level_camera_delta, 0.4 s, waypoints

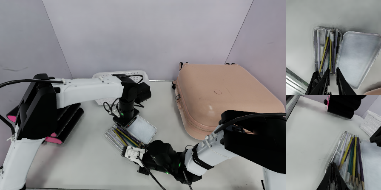R -41 575 260, -79 48 38, 26 -31 92, 0. L -69 519 370, -8 100 4, 57 2 82, 14. Camera 601, 1 66 75, 100 -2 0

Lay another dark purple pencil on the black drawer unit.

L504530497499497500499
